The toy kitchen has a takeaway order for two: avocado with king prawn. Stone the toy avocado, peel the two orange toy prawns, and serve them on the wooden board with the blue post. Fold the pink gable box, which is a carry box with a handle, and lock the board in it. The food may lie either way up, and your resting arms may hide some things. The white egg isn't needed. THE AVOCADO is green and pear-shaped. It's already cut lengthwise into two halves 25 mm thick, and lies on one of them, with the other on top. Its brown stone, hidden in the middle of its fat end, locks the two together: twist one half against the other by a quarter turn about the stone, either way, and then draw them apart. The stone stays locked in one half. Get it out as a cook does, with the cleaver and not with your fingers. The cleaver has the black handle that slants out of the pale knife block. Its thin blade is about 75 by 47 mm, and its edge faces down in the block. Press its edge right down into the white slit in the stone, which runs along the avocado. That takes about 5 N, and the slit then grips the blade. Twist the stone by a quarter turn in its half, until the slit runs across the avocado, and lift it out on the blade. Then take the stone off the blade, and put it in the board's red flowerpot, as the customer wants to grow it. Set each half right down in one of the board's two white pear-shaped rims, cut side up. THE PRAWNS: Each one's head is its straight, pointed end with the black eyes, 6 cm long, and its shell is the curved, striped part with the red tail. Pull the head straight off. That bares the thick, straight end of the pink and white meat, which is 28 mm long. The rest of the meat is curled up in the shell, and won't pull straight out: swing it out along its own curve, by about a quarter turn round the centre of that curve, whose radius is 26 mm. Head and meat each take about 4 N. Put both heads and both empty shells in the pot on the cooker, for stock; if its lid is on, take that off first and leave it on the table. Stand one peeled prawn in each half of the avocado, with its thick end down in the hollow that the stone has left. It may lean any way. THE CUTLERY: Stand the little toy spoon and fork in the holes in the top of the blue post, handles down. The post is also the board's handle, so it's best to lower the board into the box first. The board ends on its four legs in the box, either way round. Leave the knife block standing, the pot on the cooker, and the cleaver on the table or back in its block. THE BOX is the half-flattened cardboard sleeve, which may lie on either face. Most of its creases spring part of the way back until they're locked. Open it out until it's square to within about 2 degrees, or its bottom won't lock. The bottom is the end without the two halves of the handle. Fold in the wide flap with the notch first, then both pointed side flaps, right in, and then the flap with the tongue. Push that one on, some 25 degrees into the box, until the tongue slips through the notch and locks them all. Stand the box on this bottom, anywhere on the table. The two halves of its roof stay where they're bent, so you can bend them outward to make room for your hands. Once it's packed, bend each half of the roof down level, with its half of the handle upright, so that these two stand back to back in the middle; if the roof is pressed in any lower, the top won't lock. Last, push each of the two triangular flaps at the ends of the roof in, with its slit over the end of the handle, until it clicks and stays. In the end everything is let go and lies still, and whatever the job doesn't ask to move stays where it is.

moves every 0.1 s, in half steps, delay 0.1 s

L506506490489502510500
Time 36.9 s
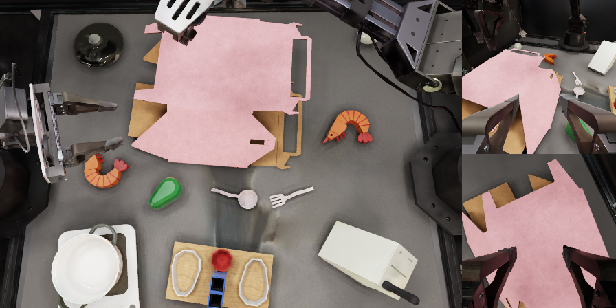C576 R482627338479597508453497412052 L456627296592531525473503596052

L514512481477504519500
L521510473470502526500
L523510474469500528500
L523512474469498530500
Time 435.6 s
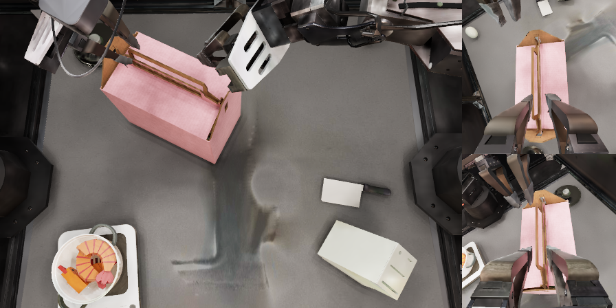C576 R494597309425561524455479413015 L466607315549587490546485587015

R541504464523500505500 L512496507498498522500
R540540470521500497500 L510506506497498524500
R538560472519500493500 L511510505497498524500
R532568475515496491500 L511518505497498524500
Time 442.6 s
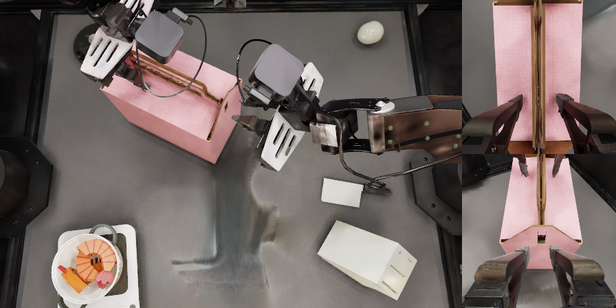C576 R502624301432565534457502410022 L468629318524596488545500589043

L496506500
L494506501
L496506502
L499504502
L497504501
L497504501
L497504501
hold
L497504501
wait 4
L498502499499500502466
L500504500499500502466
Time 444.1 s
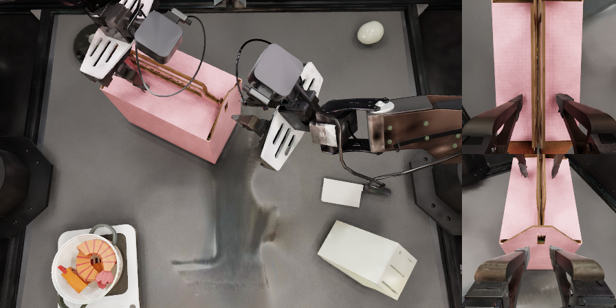C576 R502624301432565534457502410022 L468629318524596488545501589030

L499502502500500500479
L501502503
L502502501
L500504500
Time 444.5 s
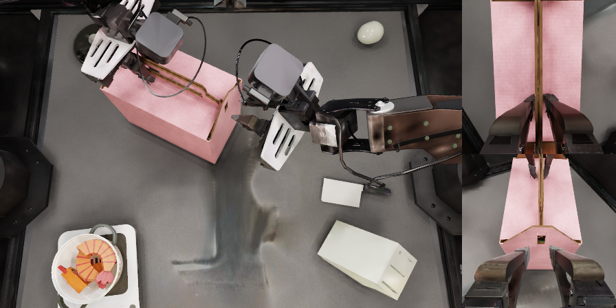C576 R502624301432565534457502410022 L468630318523596487545501589009

L500504500
L500502500
L500504500
L500504500
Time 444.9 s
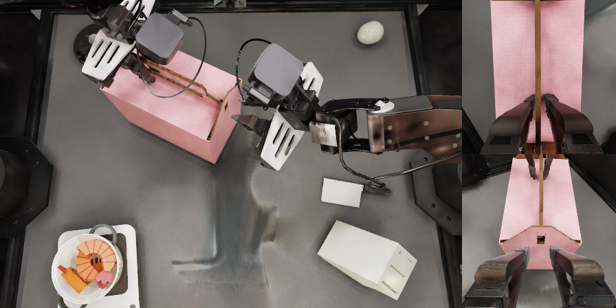C576 R502624301432565534457502410022 L468630318524596488545500589009

hold
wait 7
R491498506499500502500
R480496513
R473496516
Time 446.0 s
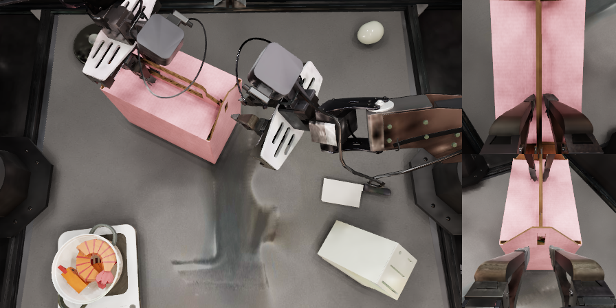C576 R500623302432565534457502410022 L468631318524596488545501589009

R472500515
R474500512
R478502510
R484502507
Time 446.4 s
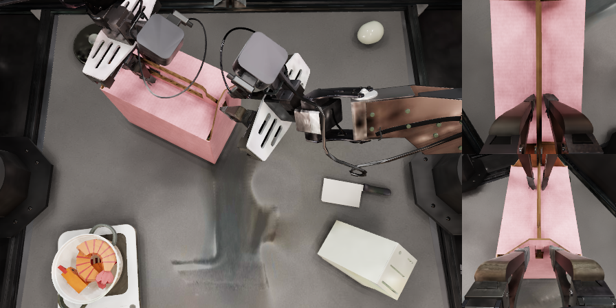C576 R496623304432565534456502410022 L468631318524596488545501589009

R487504506
R485506505502498501500
R488506504
R487506506
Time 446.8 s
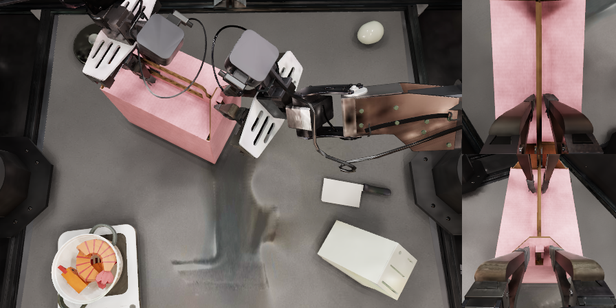C576 R494624305431564534457502410022 L468631318524596488545501589009

R486506508
R487506506
R492500502
R496498500
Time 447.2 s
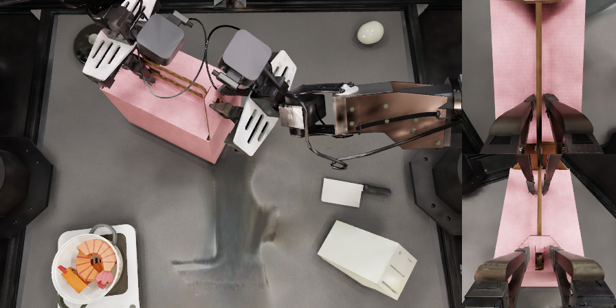C576 R493625306431564534457502410022 L468631318524596488545501589009

hold
hold
hold
R520492487499498502528 L499500497502500501512
R543486477499498502528 L500500500502500501512
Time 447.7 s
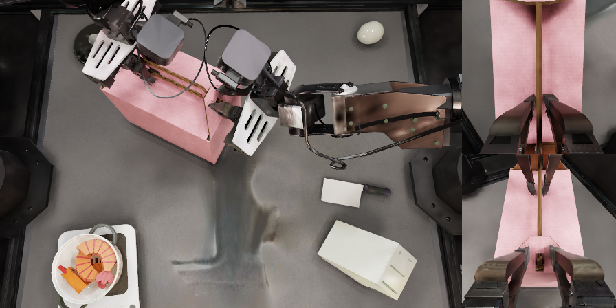C576 R493625306431564534457502410033 L468631318523596488545501589014

R563476466499500502516 L500500500502500501508
R573474458
R561482462
R563482466 L504476498
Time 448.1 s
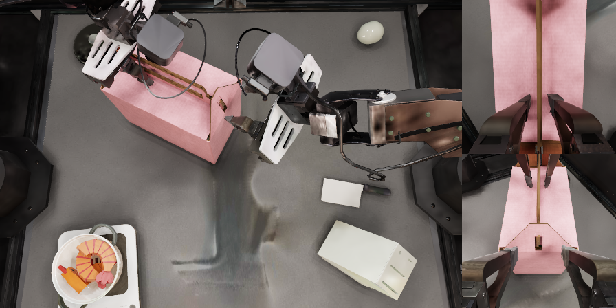C576 R503620301430563534457501410049 L468631318523597488545500589021

R569482465499500497500 L506454499501500498500
R576478460 L510434499
R552486473 L509416501504500493500
R527500486 L506406499504500493500
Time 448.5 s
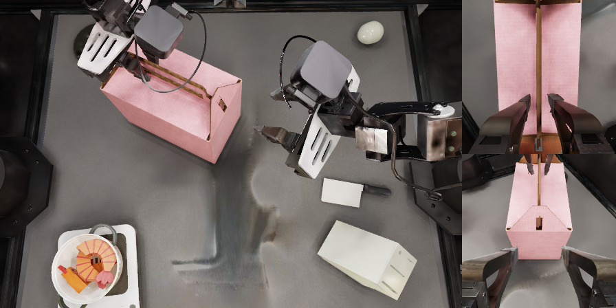C576 R513615296430563534457501410049 L468624318522597487545502589021

R510512495 L476420501499500490500
R508512495 L448442503496502488500
R508510495 L433456513495498485500
R508510495 L423470514495498485500
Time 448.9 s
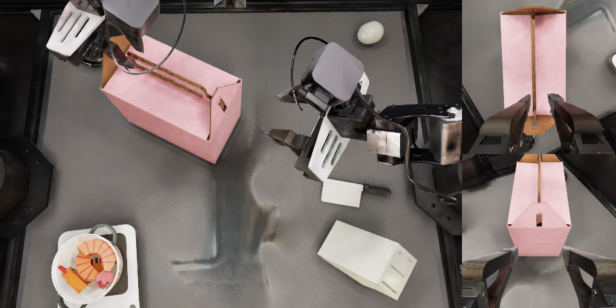C576 R514615296431563534457501410049 L459613319527595485546501589021

R506510494 L421476510493498484500
R508510495 L419478506492498486500
R508510495 L446484504495498490500
R506512494 L447488505494498487500
